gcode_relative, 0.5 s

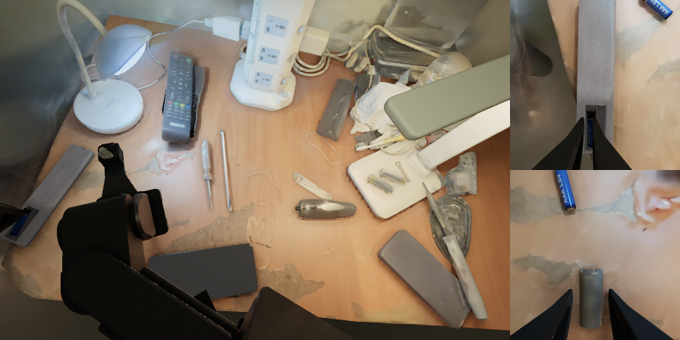R 522 91 17, 31 5 -95, 17 -99 0, 36. L 535 270 39, 38 -21 -90, -46 -89 1, 8. Camera 399 -29 480, 38 -17 -91, -13 -98 13

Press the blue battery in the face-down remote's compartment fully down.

T1 G91 G1 X-0.4 Y-3.7 Z21.5 A-0.1 B0.1 C-0.1 S56.6
T2 G91 G1 X0.1 Y-0.4 Z0.4 A0.4 B0.1 C0.0 S4.0
